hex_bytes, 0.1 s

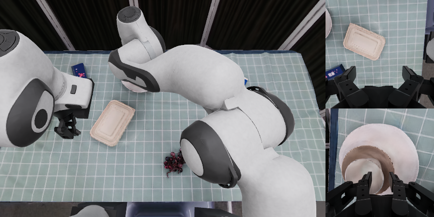R -100 774 490, -2 100 8, 19 9 -98, 33. L -242 570 190, 1 100 -1, -4 -1 -100, 85. Camera 867, 0 93 36, 100 0 0

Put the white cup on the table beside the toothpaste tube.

7FA8007FA800800800FE9800800800800800800000
